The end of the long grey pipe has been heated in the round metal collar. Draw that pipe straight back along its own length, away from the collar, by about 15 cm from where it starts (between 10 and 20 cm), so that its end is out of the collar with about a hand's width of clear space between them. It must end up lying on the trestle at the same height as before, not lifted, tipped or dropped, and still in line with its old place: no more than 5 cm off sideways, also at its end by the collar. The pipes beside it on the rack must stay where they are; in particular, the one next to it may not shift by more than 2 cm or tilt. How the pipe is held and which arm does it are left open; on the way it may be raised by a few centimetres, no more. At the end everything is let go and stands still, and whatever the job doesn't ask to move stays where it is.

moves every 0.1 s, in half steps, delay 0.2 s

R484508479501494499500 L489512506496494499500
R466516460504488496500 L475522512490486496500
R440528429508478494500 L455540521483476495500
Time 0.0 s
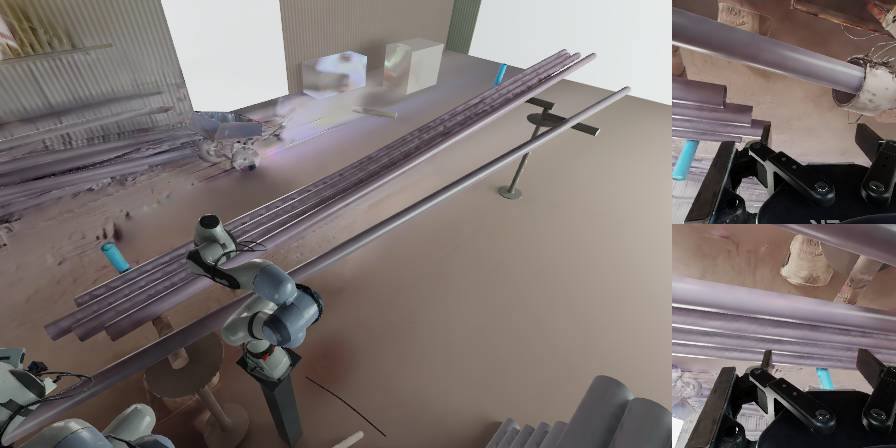C541 R354771493461588526441498420088e469730398 L255769359459587528443500418088e388728288

R421536406510472493500 L433552527476466494500
R405544391510468496500 L416564528470460491500
R399550382510466496500 L405566528466456490500
R395554381510466496500 L399566531464456488500
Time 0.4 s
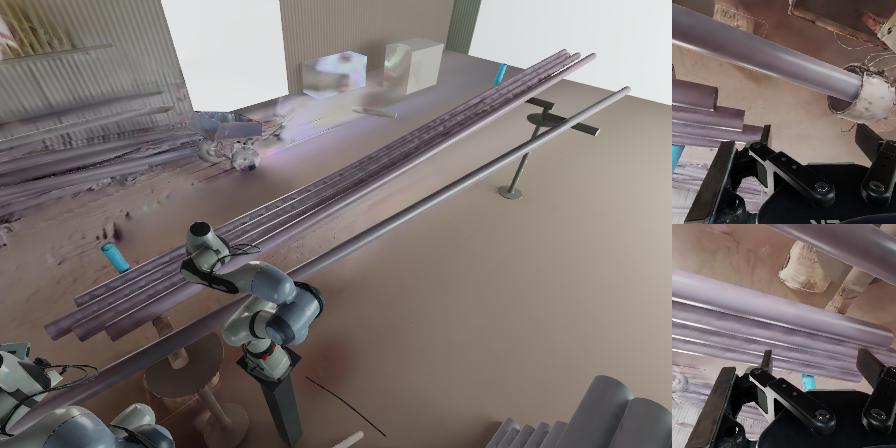C541 R343776480462589525454505412088e470729402 L250777363459590515455494411088e382720298

R392556381508466494500 L396566534464456488500
R391558382508466491500 L398566535467456488500
R390558384508466491500 L400568535467456488500
R387562384508466491500 L405568531469456487500
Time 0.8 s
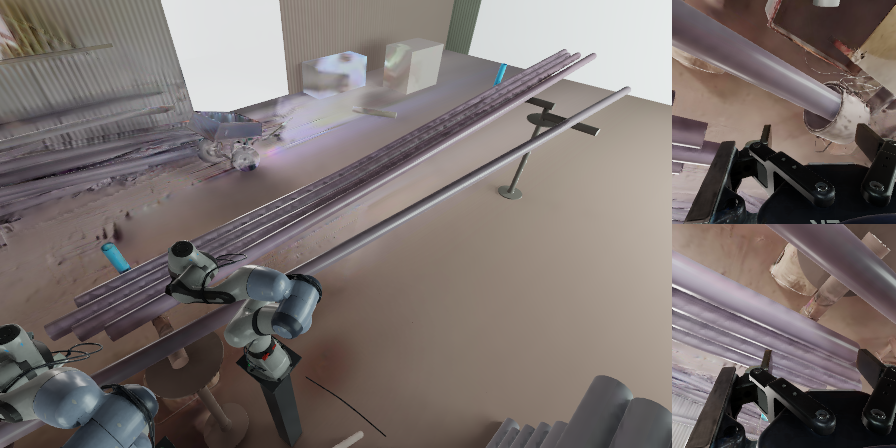C541 R331783464461589525469513406088e468725407 L240787367463593494473482405088e368710313

R385562383507466490500 L409568529469456487500
R385564383507466490500 L409570529469456487500
R382562383505466489500 L410572531470456488500
R381566384505466489500 L413576530470456488500
